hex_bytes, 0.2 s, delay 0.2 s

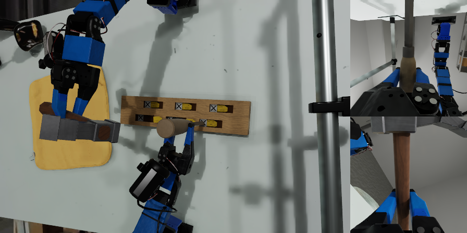R -331 330 -4, -20 -1 -98, -33 -94 7, 16. L -196 514 -29, 31 4 95, -95 1 31, 29. Camera 699, -38 93 -1, 93 38 0

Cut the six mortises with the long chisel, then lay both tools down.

87D7E881C82386A819FFF81F7FB7FF800800800FFF
